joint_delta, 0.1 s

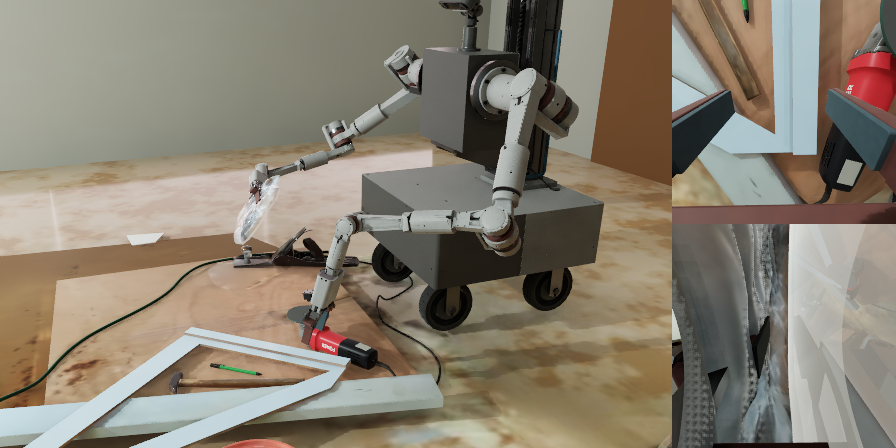R joints 136 -59 -133 -48 138 71 40, 599 -203 310, 23 97 -11, -76 11 -65, 22. L joints -123 -59 152 -86 -39 65 -5, 603 330 114, 24 -13 -96, -68 -73 -7, 77. Camera 1020 1682 937, -32 -88 -34, -94 34 0

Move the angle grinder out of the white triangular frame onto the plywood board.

R500500500500500500500478 L472439559530480588533501
